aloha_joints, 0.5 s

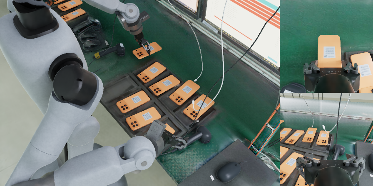R joints -120 72 71 136 20 -33 -37, 302 -337 177, 79 21 -58, 27 -96 1, 102. L joints -10 -39 74 -91 -130 31 -46, 562 230 61, 34 -3 -94, -4 -100 1, 77. Camera -135 -705 1063, 37 53 -77, 82 -57 0
[-0.182, -0.680, 1.287, -1.581, -2.271, 0.537, -0.811, 0.76, -2.101, 1.265, 1.238, 2.374, 0.349, -0.576, -0.642, 1.00]

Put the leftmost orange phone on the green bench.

[-0.191, -0.729, 1.374, -1.429, -2.220, 0.548, -0.664, 0.35, -2.101, 1.265, 1.238, 2.374, 0.349, -0.576, -0.642, 1.00]
